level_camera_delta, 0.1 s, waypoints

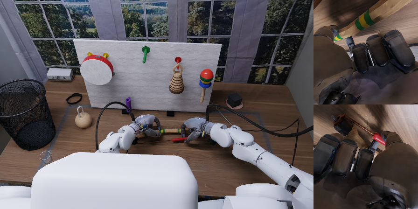R 130 931 694, -25 97 -5, 12 -2 -99, 10, tips -40 -159 223, -38 -177 223, -17 -149 123, 4 -150 118, 19 -160 112. L 15 931 736, 43 90 6, -13 0 99, 15, tips -65 148 221, -65 173 222, -34 144 125, -13 145 122, 3 152 114. Camera 954, 0 71 71, 100 0 0

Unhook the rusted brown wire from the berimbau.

R499501499499499500490 L500499501500501500485i500500500l500500500
